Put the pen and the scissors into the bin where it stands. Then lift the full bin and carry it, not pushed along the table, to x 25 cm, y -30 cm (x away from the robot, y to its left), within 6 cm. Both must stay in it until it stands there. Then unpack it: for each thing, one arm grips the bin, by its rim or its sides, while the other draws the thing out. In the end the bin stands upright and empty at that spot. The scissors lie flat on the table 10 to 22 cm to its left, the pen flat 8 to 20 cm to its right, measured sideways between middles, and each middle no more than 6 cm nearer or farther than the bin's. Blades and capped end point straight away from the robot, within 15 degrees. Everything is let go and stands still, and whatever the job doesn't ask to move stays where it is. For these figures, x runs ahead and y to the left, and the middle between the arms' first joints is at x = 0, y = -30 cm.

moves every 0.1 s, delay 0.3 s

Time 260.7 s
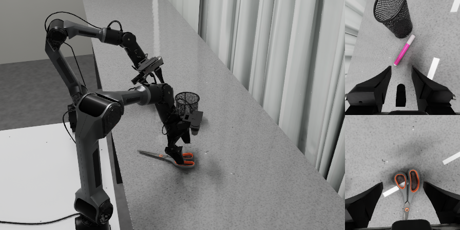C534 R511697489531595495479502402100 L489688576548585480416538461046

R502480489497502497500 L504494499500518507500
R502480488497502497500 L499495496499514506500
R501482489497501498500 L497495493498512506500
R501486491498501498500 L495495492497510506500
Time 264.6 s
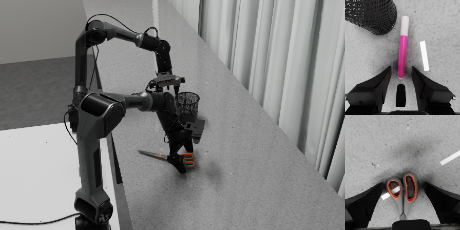C534 R513702484533594493477500403100 L497704577518595476402519499046

R500504501 L500505504
R500503501 L500505503
L500504503
L500504503
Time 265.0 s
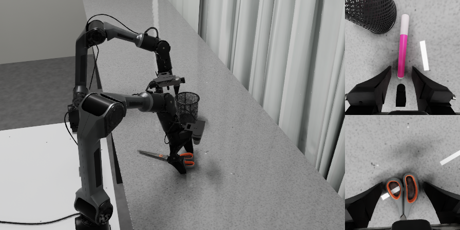C534 R513703485533594492477500403100 L497704577518596477402518499046

R500500500500500501460 L500504503502501500460
R500500500500500501460 L500504503502501500460
R500500501500500501460 L501503502501501500469
R499500501500500501460 L500502500500501500487
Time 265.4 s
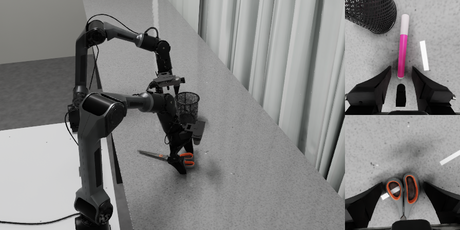C534 R513703484533594492477500403081 L497704578518596478402518500023

R499500501500500500460 L500502500500501500487
R500500501500500500460 L500501500500501500487
R500496501 L500497500
R500491501 L500493500500500499490
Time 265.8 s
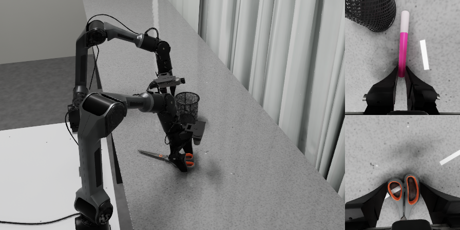C534 R513703484533594492477499403076 L497705578518596478402519500015

R500481501 L500482500501500498490
R500471500501499499490 L500472500501499497490
R499464498 L501462500501499495490
R499460498502499498490 L500456499500498495490
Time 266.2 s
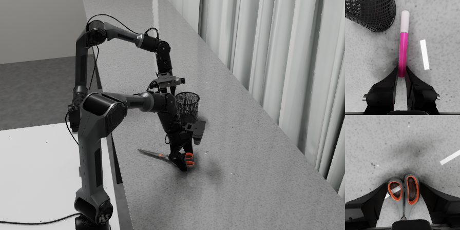C534 R513702485532594492477500403076 L497705578518596478402519500015

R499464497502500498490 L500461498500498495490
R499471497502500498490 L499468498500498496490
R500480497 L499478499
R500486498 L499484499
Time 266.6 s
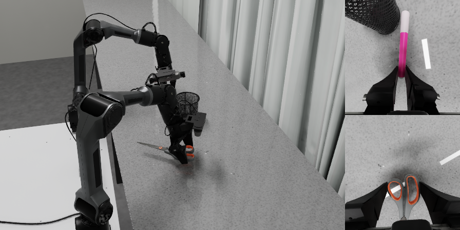C534 R513694486532594493478500402076 L498696578522595480403522500002

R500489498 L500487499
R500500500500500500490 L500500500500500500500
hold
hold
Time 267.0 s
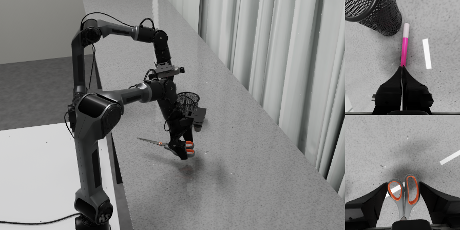C534 R513691485532594493478500403076 L498693578523595480403523500000

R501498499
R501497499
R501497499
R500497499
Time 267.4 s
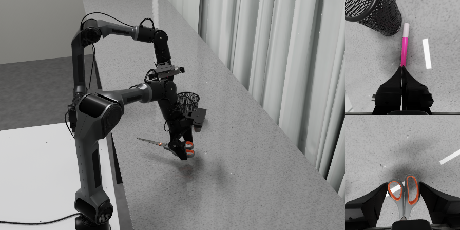C534 R513692485531595493478500403076 L498693579523595480403523500000

R500497499
R501497500
R501497500
R500498500
R500498500 L500503500500500501540
R500498500 L501507500500500502540
L502515500499500503534
L502520500499500505514
L502519500499500504500
L502517500499500504500
L502515500
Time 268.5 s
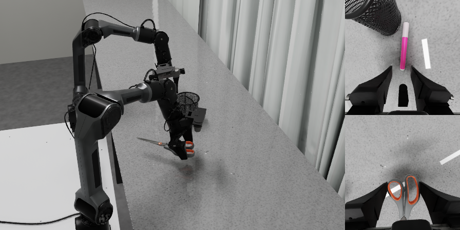C534 R513691485532595493478501403076 L498696579519596480402520500045

L502514500500501502500
L503512500500501502500
L502511499
L502510499499500502500
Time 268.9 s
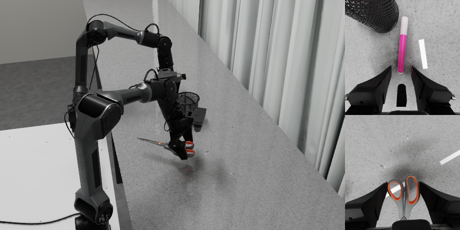C534 R513691485532595493478501403076 L498701579516597479401516500045

L502510500
L502509500500500502500
L501505500
L501505500
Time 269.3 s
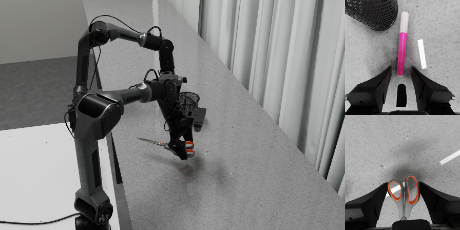C534 R513691485532595493478501403076 L498704579513597479401513500045

L501505500
L501505500
L501505500
L501505500
L501505500
L500505500
L500506500500500501493
L500506500500500501493
L500506500500500501460
L500506500500500501462
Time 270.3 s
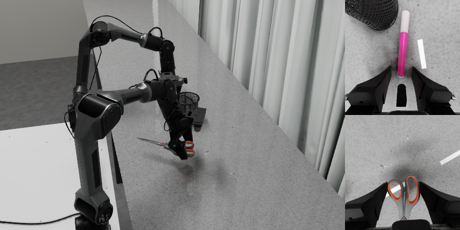C534 R513691485532595493478501402076 L499704579513597479401513500042

L500505500500500500477
L500504500500500500487
L499504500500500500487
L499504500500500501487
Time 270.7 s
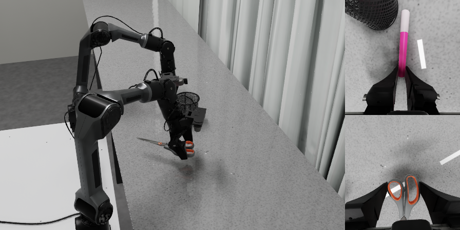C534 R513691485532595493478501402076 L499705579513597479401513500015

L499504500
L499504500
L499504500
L499504500
L499504500
L499504500
L499504500
L499504500
L499499500500500500490
L499495500500500499490
L499484500501499497490
L499473500501499494490
L499464500502498492490
L500456501502498491490
L500461500502498492490
L499467500501499494490
L499476500501499496490
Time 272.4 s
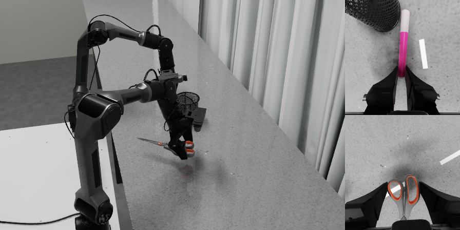C534 R513691485532595493478501402076 L499699579518596480402519499015

L499482500500499497490
L500485500500499497490
L500486500500500497490
L500486500500500497490
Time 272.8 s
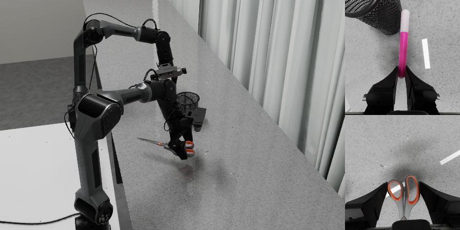C534 R513691485532595493478501402076 L499694579521596481402521498015

L500486500500500497490
L500489500
L500493500
L500497501
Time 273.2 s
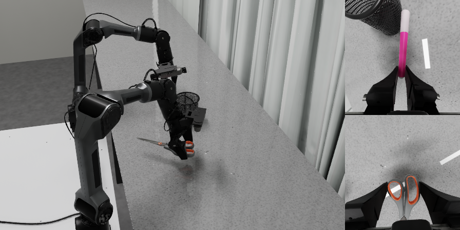C534 R513691485532595493478500402076 L499692579522596481403522499015

hold
hold
hold
hold
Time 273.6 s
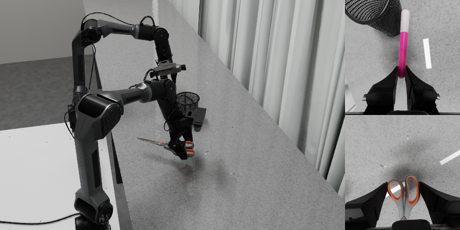C534 R513691485532595493478500402076 L499691579523595481403523499015

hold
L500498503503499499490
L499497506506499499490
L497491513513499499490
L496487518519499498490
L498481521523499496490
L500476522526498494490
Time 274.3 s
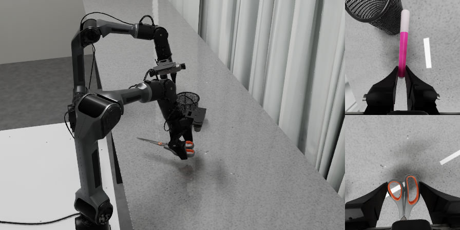C534 R513691485532595493478500402076 L498689581524596488403524499015

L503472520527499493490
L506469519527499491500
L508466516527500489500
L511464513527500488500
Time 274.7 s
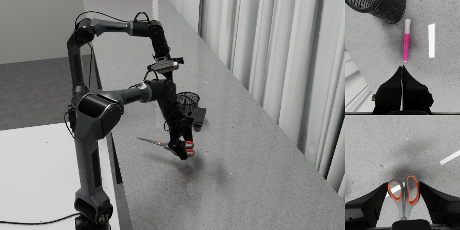C534 R513691485532595493478500402076 L498681586530595513405529505000

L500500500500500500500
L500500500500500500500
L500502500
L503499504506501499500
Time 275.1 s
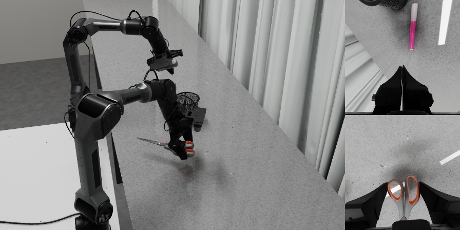C534 R513691485532595493478500402076 L499674586536590525407535509000

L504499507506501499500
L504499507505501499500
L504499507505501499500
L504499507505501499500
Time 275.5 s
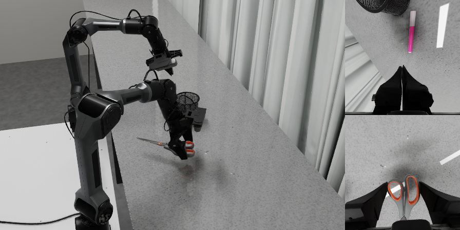C534 R513691485532595493478500402076 L498675585535591523406534508000

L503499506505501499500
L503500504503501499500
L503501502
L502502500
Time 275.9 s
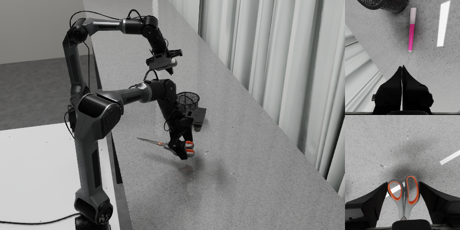C534 R513691485532595493478500402076 L498674587535590526406534510000

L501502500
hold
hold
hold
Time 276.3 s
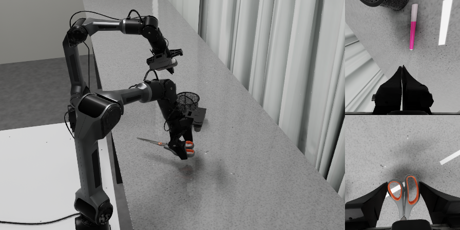C534 R513691485532595493478500402076 L499674587536589526407535510000

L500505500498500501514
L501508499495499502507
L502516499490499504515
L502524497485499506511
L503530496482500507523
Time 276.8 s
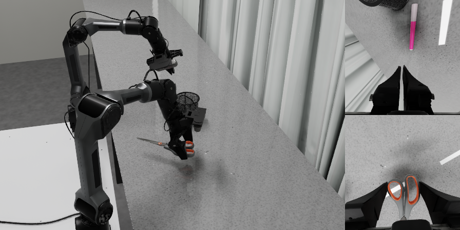C534 R513691485532595493478500402076 L499675587536590526407535510009

L503530495481500507516
L502523495485500505508
L501519494488500505508
L501516494490500504508
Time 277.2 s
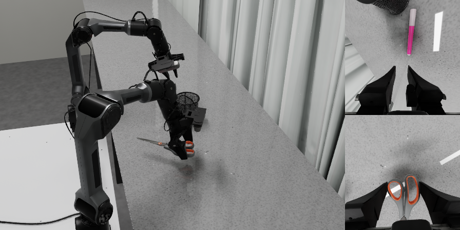C534 R513691485532595493478500402076 L500683587529595512404529503034

L500515494491500504500
L500513494491500504500
L500511494492500503500
L500510493493500503500
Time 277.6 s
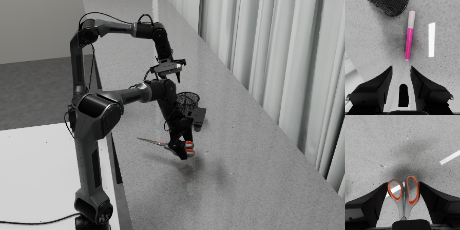C534 R513691485532595493478500402076 L500689587525597503403525500042

L499509493494500503500
L499510494495500504500
L499508494495500503500
L498504494495500502500
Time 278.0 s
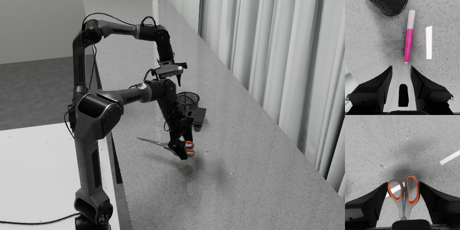C534 R513691485532595493478500402076 L500692587522597500403522499042

L498501494496500501500
L498500494496500501500
L498500494496500501500
L498500494496500501500
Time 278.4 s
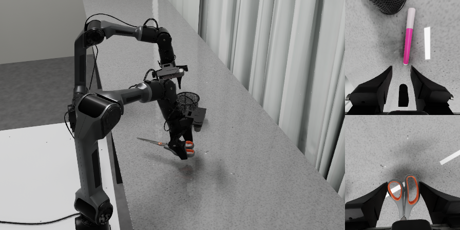C534 R513691485532595493478500402076 L501694587520598499402520499042

L498500495496500501500
L498500496
L497500498
L498500499
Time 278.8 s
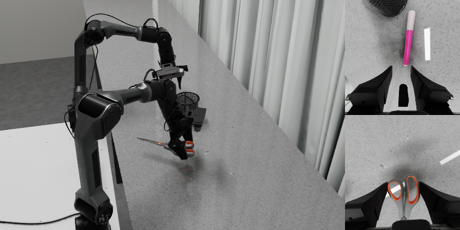C534 R513691485532595493478500402076 L501694586521598496402521498042

hold
hold
hold
hold
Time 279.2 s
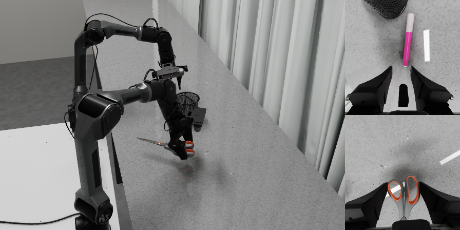C534 R513691485532595493478500402076 L500694586520598495402520498042

L500503500500500501500
L500507500500500502500
L500514499500500505500
L500519499499501506500
L500517499499501506500
L501514498500501505500
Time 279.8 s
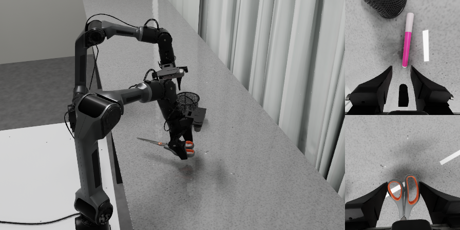C534 R513691485532595493478500402076 L500696586518598495402518498042

L501510498500501504500
L500509498500501503500
L500508498500501503500
L499507498500501503500
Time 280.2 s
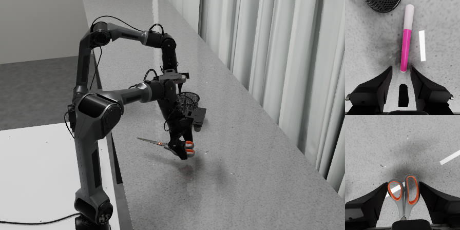C534 R513691485532595493478500402076 L500703586511599494401511498042

L500507498500501503500
L499507497500501503500
L499507497500501503500
L499506497
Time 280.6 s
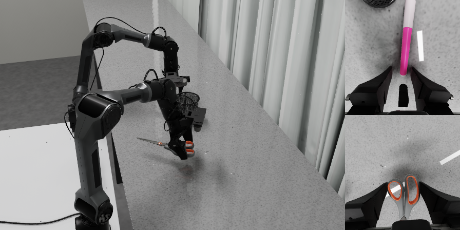C534 R513691485532595493478500402076 L500705586509599493400508498042

L499506497
L499506497
L499506498
L499506498
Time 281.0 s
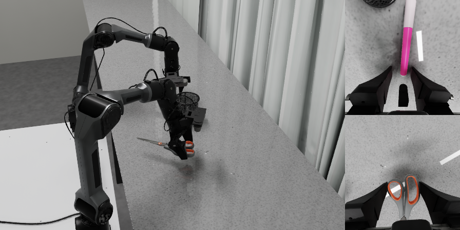C534 R513691485532595493478500402076 L500705586508599493400508498042

L499506498
L498506498500500502460
L498506498500500502460
L498505498500500501474
L499505499500500501486
L499504499500500501487
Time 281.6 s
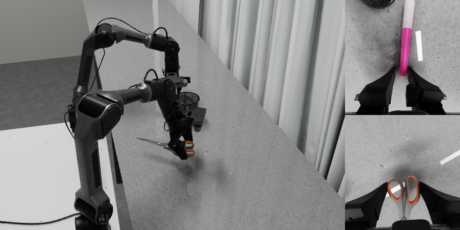C534 R513691485532595493478500402076 L500705585506600493400506499015

L499504499500500501487
L499505499
L499504499
L499504499
L499504499
L499504499
L499504499
L499504499
L499504499
L499500499500500499490
L499496499500500498490
L499485499501499495490
L500475500501499491490
L500465500502499488490
L501457500502499486490
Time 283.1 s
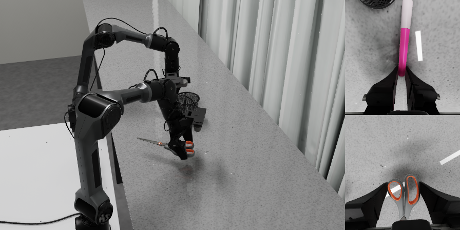C534 R513691485532595493478500402076 L500705585507600493400507499015

L501462500502499488490
L501469500502498490490
L501479501501498493490
L501485501501499495490
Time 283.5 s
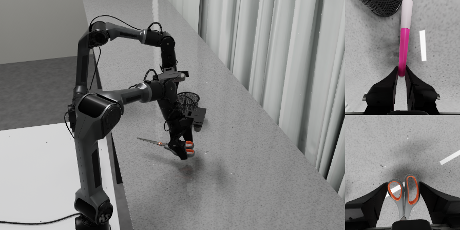C534 R513691485532595493478500402076 L500696585516598495401516499015

L501489502501499496490
L501489502501499496490
L501489502501499496490
L501489502501499496490
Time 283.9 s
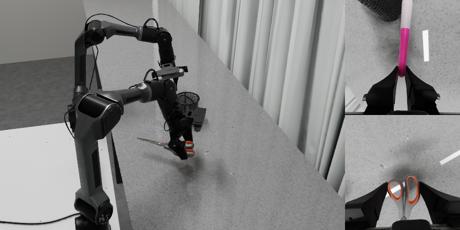C534 R513691485532595493478500402076 L500694585519598495402519499015

L501491502501499497490
L501495502
L501498501
hold
hold
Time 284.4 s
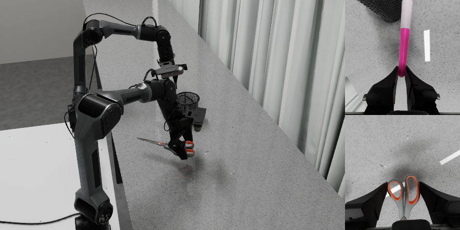C534 R513691485532595493478500402076 L500692585521598496402521498015

hold
hold
hold
L498495500502501499490
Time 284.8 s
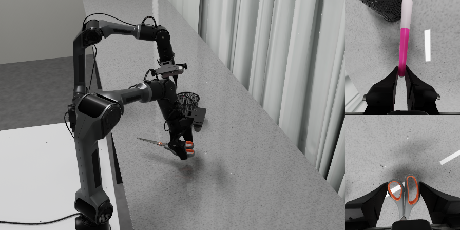C534 R513691485532595493478500402076 L500691585522597496402522498015

L496490500505502497490
L491479499511503494490
L488470498516504492490
L489465498520505490490
L491464499521506489490
L496465498521506487490
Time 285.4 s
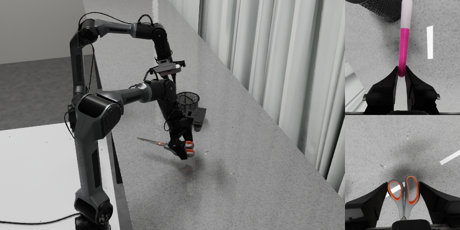C534 R513691485532595493478500402076 L498685585527596505404527503015

L500466497522506486490
L506466496522506484490
L510465495521507483490
L514465494521507483490
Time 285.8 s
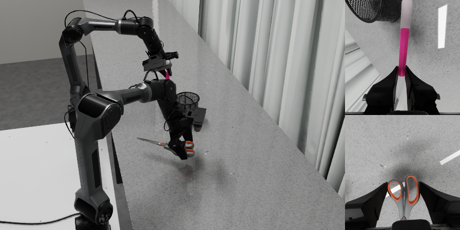C534 R513691485532595493478500402076 L495672582543587524410539519015

L517466494521507482490
L519467493522507482490
L521468492523507481490
L524469489523508481490
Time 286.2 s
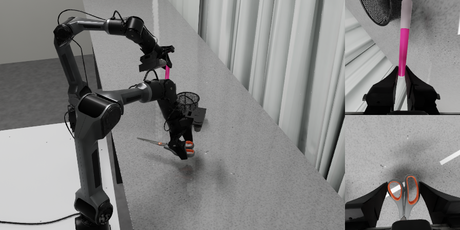C534 R513691485532595493478500402076 L496663579557575535418547532015

L525469486524508481490
L528472482524509482490
L529475479525509482490
L530483476525509484490
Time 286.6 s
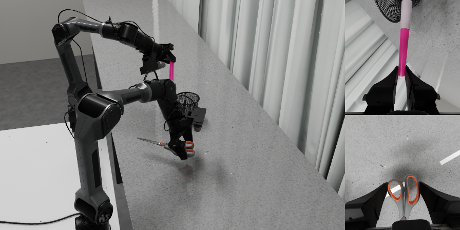C534 R513691485532595493478500402076 L502654574573553543432554550015

L530487475525509485490
L525492479521507488490
L519496484517505490490
L513504490513502493490
